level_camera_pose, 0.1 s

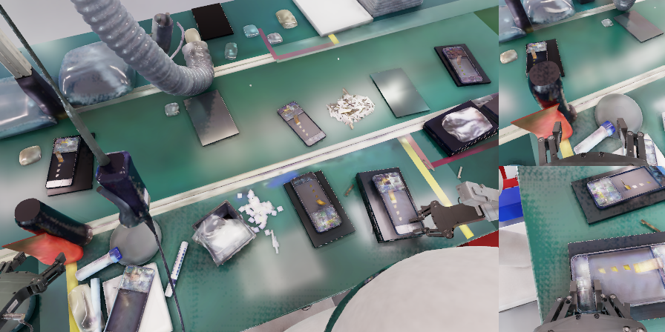R 420 727 215, -76 64 -8, -9 2 100, 20. L -393 576 103, 3 57 82, 100 -2 -2, 70. Camera 789, 0 89 47, 100 0 0
R605682304424564492491502600020 L402644276503557582600498498070

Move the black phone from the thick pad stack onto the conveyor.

R605676305424564493491501600000
